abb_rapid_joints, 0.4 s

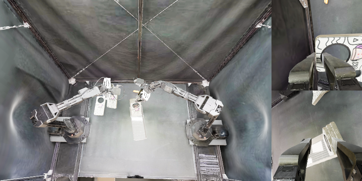R joints -36 11 4 46 53 -35, 187 11 208, -21 68 -70, 87 -19 -45, 40. L joints 39 -14 33 20 36 36, 281 192 198, 52 -32 -80, -83 6 -56, 11. Camera -228 10 1255, 42 1 -91, 2 -100 0
T_ROB_R: MoveAbsJ [-35.6,11.1,4.1,45.7,52.6,-34.6], vmax, fine, tool0;
T_ROB_R: g_MoveTo 40.3;
T_ROB_L: MoveAbsJ [39.0,-13.5,32.7,19.5,36.2,35.7], vmax, fine, tool0;
T_ROB_L: g_MoveTo 11.2;

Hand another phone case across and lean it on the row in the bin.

T_ROB_R: MoveAbsJ [-32.5,18.0,-10.3,40.3,55.3,-14.3], vmax, fine, tool0;
T_ROB_R: g_MoveTo 41.2;
T_ROB_L: MoveAbsJ [27.7,-21.7,39.8,38.1,32.7,18.0], vmax, fine, tool0;
T_ROB_L: g_MoveTo 0.0;
